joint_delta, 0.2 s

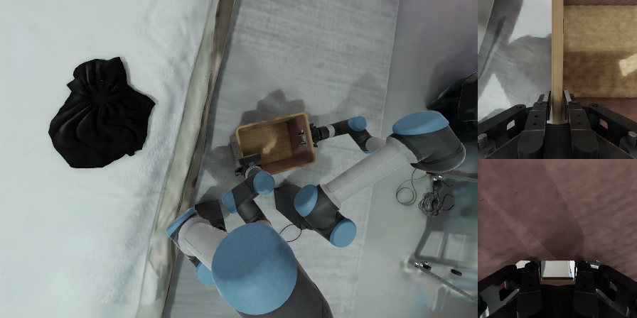R joints -233 -24 100 -64 -58 -5, 368 -301 213, -8 98 16, -100 -8 2, 32. L joints -244 -67 151 -176 -86 -69, 277 33 234, 9 0 -100, 9 -100 1, 16. Camera 418 221 1124, -11 -18 -98, -15 -97 20

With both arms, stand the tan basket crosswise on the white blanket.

R500500500500500500501 L500491500510500500484
